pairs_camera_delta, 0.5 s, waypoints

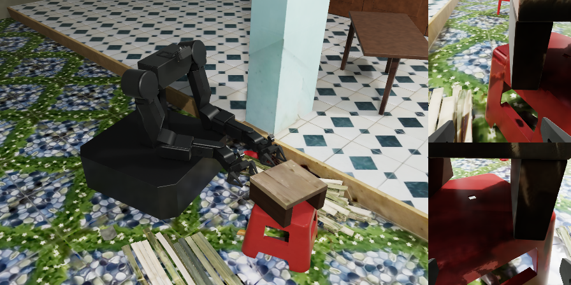R 159 171 1757, 59 59 -55, -80 33 -50, 98. L 310 97 1854, 58 59 -55, -80 33 -50, 70. Base. Camera 1412, 0 -83 -56

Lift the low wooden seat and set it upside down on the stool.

R: position x=+0 y=+0 z=+0 rotation rx=+0.1 ry=+0.1 rz=+0.0 grip=+1 | L: position x=+0 y=+0 z=+0 rotation rx=+0.3 ry=-0.1 rz=-0.3 grip=+1 | base forward=+3 left=-2 turn_left=-2.5
